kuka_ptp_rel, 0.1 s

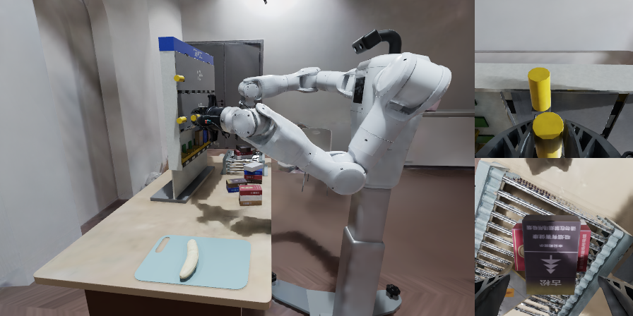R joints 11 -37 -21 -73 -2 -10 78, 513 -383 205, 9 -15 -98, 87 50 1, 70. L joints 67 -97 -99 -101 -103 35 40, 609 92 356, 86 -50 -1, 0 0 100, 20. Camera 317 903 447, 17 -95 -27, -98 -17 0

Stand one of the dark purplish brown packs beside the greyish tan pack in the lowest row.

R: PTP_REL {A1 -0.99, A2 -0.43, A3 -0.31, A4 0.69, A5 -0.39, A6 0.11, A7 -1.13}
R: GRIP(74.8)
L: GRIP(16.1)
